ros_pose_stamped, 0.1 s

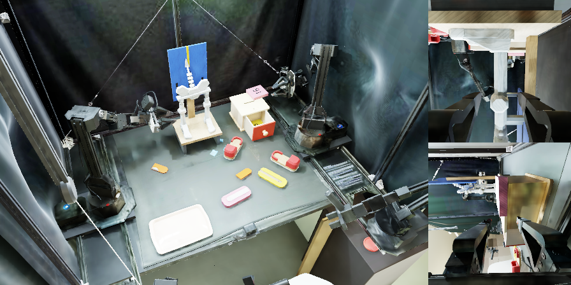R 287 -433 121, 1 100 -10, 1 -10 -100, 43. L 240 113 172, -3 -98 -21, 100 -3 0, 44. Camera -826 349 1153, 63 -26 -73, -38 -92 0
right_pose: {position: {x: 0.2870, y: -0.4326, z: 0.1213}, orientation: {x: -0.741, y: -0.001, z: -0.005, w: 0.672}}
right_gripper: {position: 0.0428}
left_pose: {position: {x: 0.2403, y: 0.1129, z: 0.1723}, orientation: {x: 0.558, y: 0.541, z: -0.451, w: 0.439}}
left_gripper: {position: 0.0439}

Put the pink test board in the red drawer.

right_pose: {position: {x: 0.2865, y: -0.4286, z: 0.1163}, orientation: {x: -0.706, y: 0.004, z: 0.000, w: 0.708}}
right_gripper: {position: 0.0432}
left_pose: {position: {x: 0.2402, y: 0.1128, z: 0.1723}, orientation: {x: 0.558, y: 0.541, z: -0.452, w: 0.438}}
